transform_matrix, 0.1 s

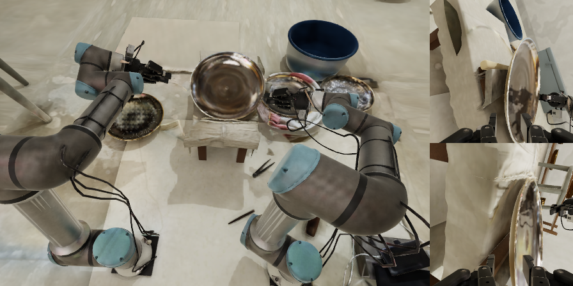R 593 -203 323, 35 87 -34, -17 42 89, 40. L 619 220 378, 17 -88 -45, -26 -48 84, 34. Camera -99 -19 1018, 55 3 -84, 7 -100 1
right matrix: -0.920 -0.172 0.353 0.593 0.257 0.416 0.872 -0.203 -0.297 0.893 -0.338 0.323; gripper: 0.040
left matrix: 0.952 -0.255 0.170 0.619 0.028 -0.481 -0.876 0.220 0.306 0.839 -0.451 0.378; gripper: 0.034

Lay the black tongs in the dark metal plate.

right matrix: -0.874 -0.410 0.261 0.545 0.005 0.530 0.848 -0.258 -0.486 0.742 -0.461 0.322
left matrix: 0.952 -0.256 0.170 0.619 0.028 -0.481 -0.876 0.220 0.306 0.839 -0.451 0.378
